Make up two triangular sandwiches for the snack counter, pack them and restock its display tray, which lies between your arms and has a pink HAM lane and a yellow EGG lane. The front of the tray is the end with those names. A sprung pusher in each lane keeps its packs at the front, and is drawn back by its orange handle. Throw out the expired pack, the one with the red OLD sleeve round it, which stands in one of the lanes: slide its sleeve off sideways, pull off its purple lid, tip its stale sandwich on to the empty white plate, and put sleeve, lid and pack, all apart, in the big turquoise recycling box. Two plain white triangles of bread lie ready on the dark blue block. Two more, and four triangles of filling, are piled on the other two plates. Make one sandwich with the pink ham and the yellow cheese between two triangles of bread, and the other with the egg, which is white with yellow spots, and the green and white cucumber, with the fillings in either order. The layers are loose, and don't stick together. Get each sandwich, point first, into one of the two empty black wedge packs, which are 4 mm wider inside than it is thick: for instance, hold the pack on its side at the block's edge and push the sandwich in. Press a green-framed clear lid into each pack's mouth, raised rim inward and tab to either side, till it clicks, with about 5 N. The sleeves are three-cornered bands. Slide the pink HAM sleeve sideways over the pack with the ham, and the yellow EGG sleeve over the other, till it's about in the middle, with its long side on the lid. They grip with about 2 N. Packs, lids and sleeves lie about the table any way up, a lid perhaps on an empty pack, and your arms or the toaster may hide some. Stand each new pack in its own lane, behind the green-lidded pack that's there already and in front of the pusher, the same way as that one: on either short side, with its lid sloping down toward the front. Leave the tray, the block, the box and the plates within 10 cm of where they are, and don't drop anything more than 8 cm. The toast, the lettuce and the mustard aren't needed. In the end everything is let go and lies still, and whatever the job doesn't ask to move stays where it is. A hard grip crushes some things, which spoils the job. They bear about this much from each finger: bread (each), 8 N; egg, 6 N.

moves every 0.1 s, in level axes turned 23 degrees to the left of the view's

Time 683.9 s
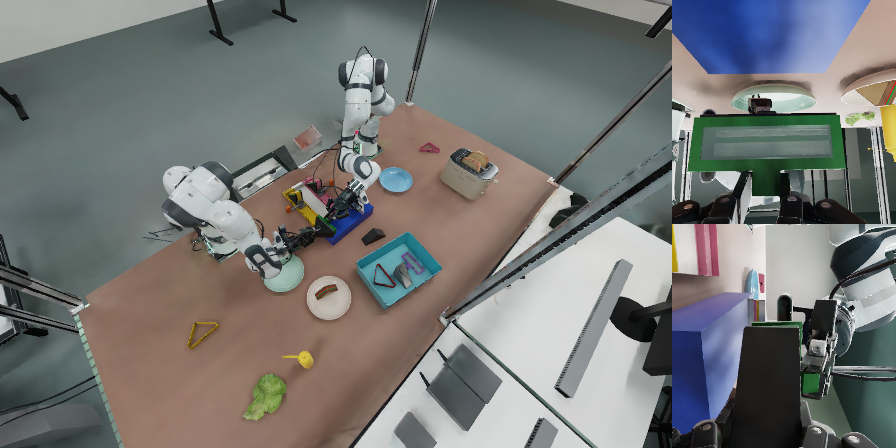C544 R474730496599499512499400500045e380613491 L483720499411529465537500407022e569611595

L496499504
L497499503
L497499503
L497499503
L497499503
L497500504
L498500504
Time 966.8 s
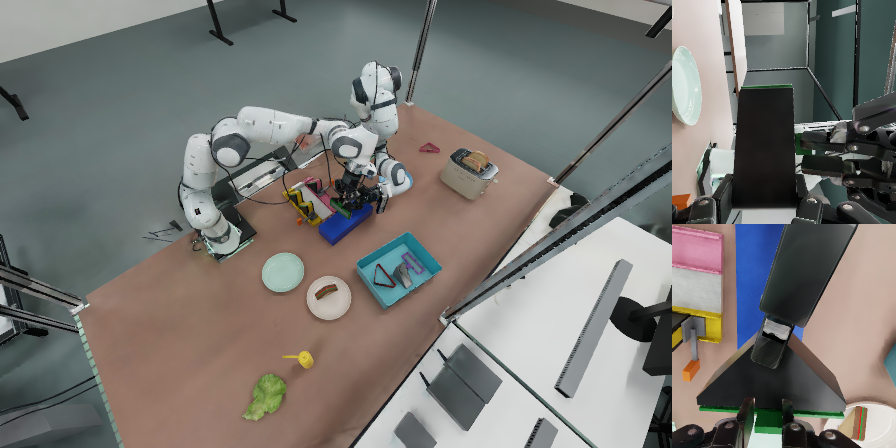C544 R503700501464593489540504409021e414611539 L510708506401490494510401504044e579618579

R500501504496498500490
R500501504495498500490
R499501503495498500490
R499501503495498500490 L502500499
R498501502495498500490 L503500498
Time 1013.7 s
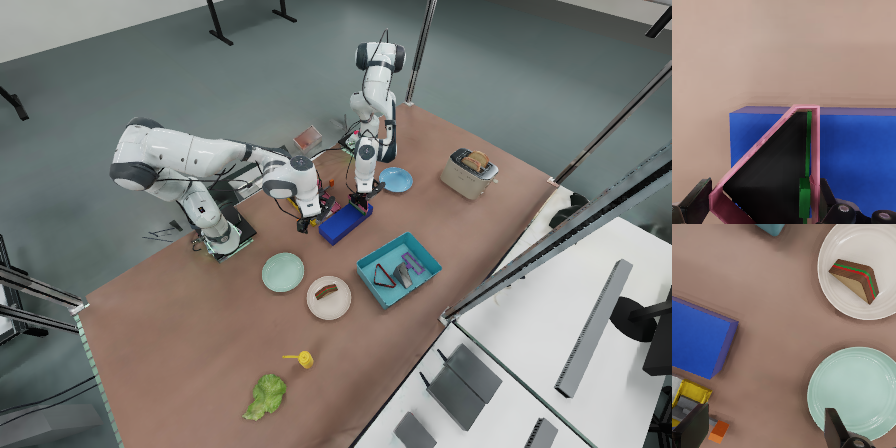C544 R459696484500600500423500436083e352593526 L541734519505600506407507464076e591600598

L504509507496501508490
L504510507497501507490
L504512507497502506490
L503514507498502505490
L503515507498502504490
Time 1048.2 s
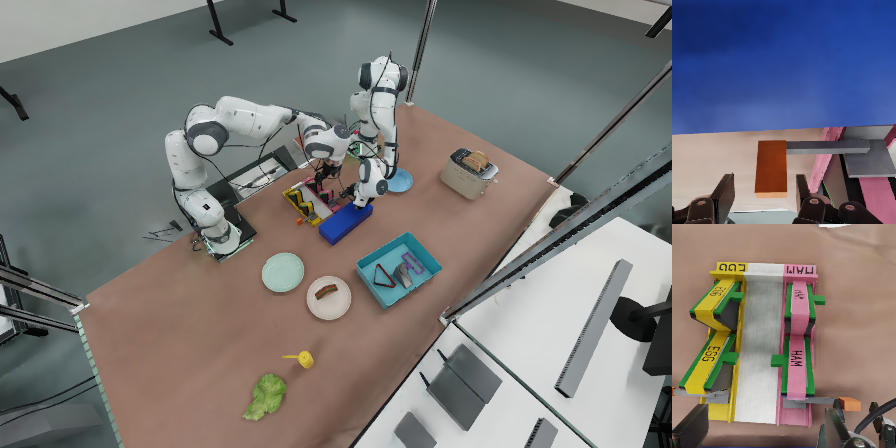C544 R502708548489596525595503531084e398600548 L530746553480571568404501471047e587612581

L499500498
L500498495
L503491488
L505483481
L507469475501500501538
L508458471501501500538
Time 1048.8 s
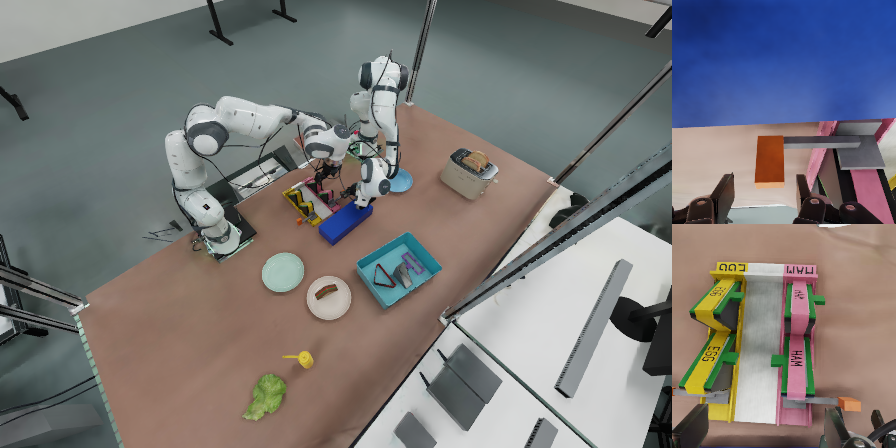C544 R502708548489596525595503531084e398600548 L531742550478570568405500470053e588612581

L509448473500501500537
L509444476500502499525
L510450482500502498512
L511458485500503498500
L511474489500503498500
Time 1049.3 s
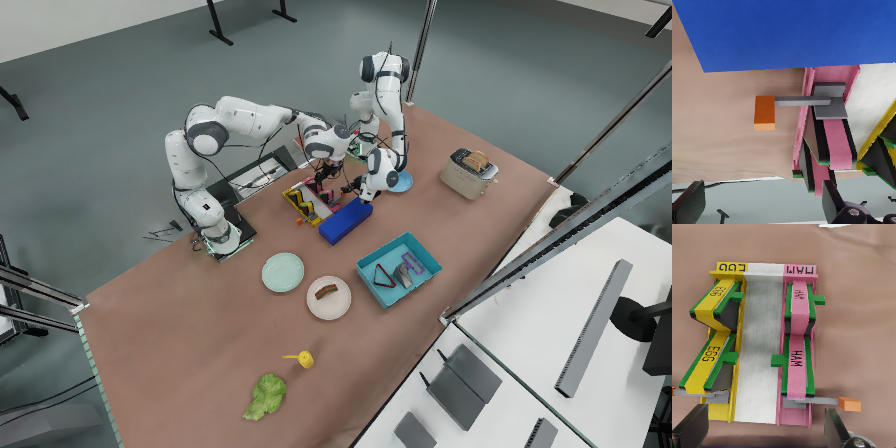C544 R502708548489596525595503531084e398600548 L531723544476570568405498469084e591607586

L510487492500503498500
L510496493500503497500
L509500494500503497500
R502499500 L509501494500503497500
R502499500 L509501494500503497500
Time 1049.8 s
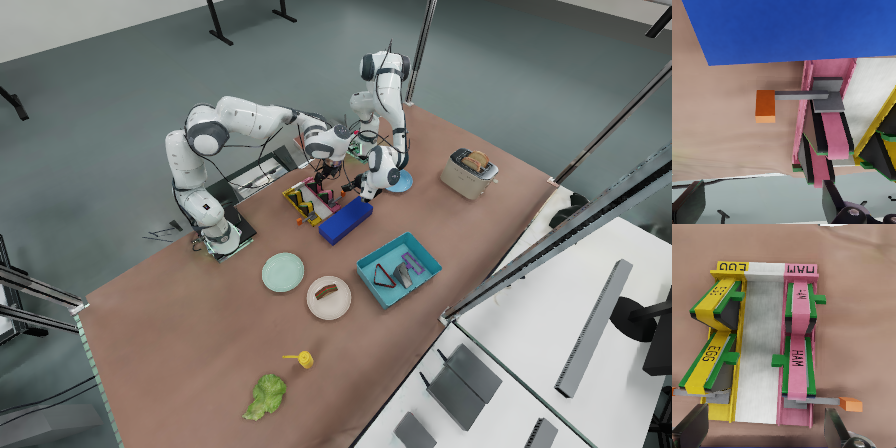C544 R502709548488596524595504531084e399600548 L532721543477570567405498469084e592606587

R502499500 L509501494500503497500
R502499500 L506500494
L503500495
L501502496
L499503498
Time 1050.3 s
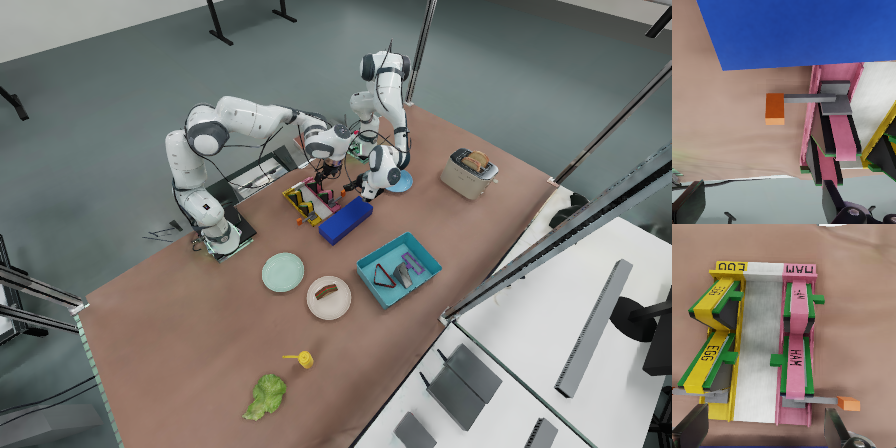C544 R503708548489596524595503531084e399600548 L534720542480571568404500471084e592607587

L499504499
L498503500
L499502500
hold
hold
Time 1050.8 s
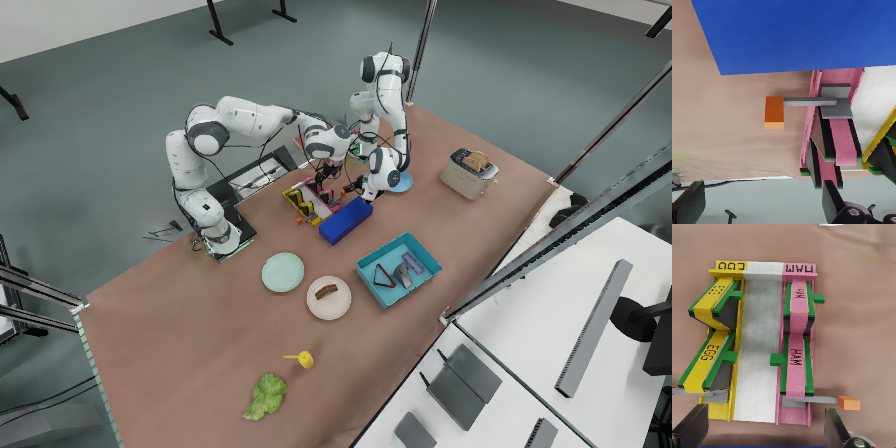C544 R503709548489596524595503531084e399600548 L534722542480570568404501471084e591608585

L499498501
hold
hold
hold
hold
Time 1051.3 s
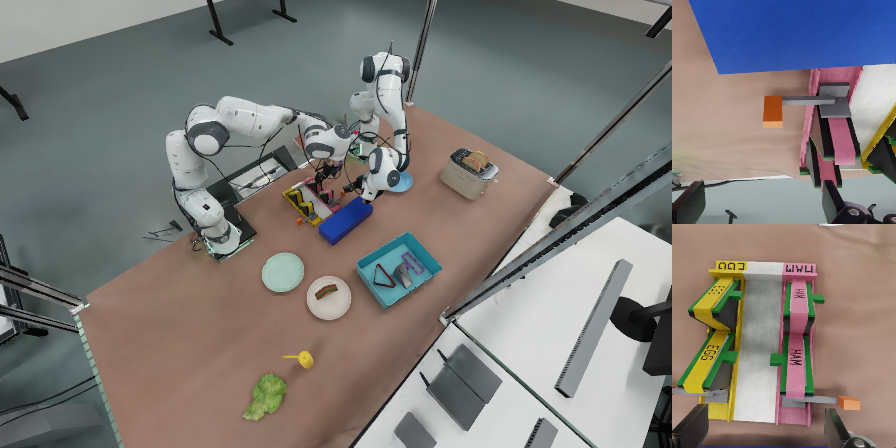C544 R503709548489596524595503531084e399600548 L533721542480570568404501472084e591608585

hold
hold
hold
hold
hold
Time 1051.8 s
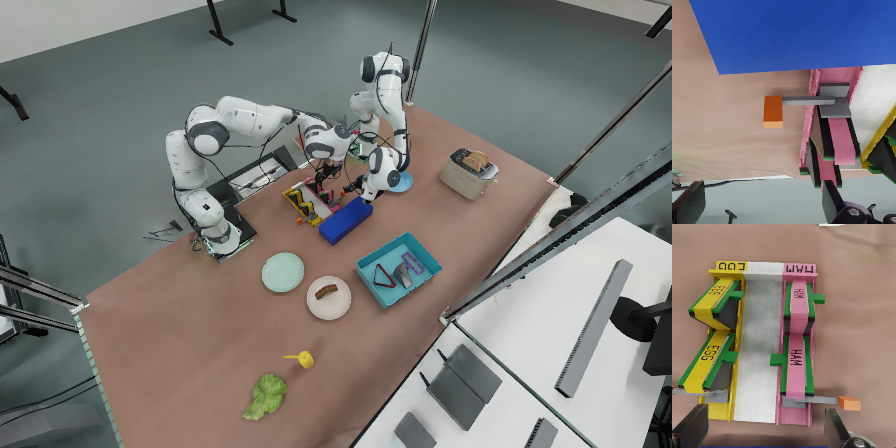C544 R503709548489596524595504531084e399600548 L533721542480570568404500471084e592608585

done
